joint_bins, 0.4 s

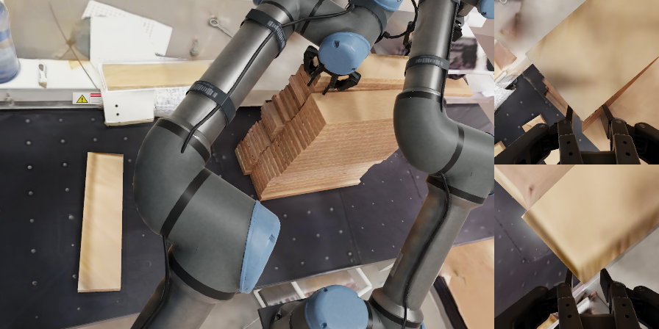R joints -115 -129 -27 -119 92 -165, 584 -718 383, -7 6 -100, 66 75 0, 36. L joints -135 -133 -27 -96 91 -5, 485 -367 380, 18 -15 -97, -66 -75 0, 36. Camera -100 216 1007, 47 -41 -78, -27 -91 32

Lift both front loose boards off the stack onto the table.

128 129 130 124 128 135 104 130 128 130 128 126 137 106
